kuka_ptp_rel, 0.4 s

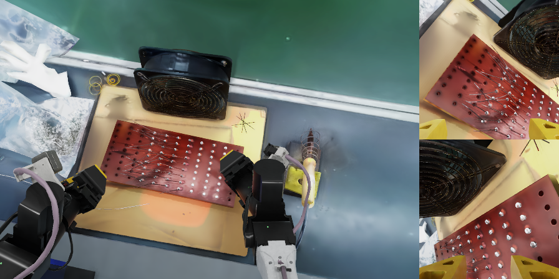R joints 11 83 43 0 -17 56, 377 -101 134, 67 44 -60, -28 -59 -76, 26. L joints -14 47 42 -33 -7 -49, 275 184 213, 79 -6 -61, 36 -76 54, 50. Camera 95 -97 1102, 32 6 -95, 17 -99 0

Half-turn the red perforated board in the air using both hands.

R: PTP_REL {A1 9.13, A2 -9.25, A3 -10.69, A4 6.54, A5 10.81, A6 12.37}
R: GRIP(32.1)
L: PTP_REL {A1 -10.21, A2 -0.97, A3 -8.67, A4 9.97, A5 -11.34, A6 -13.63}
L: GRIP(42.7)
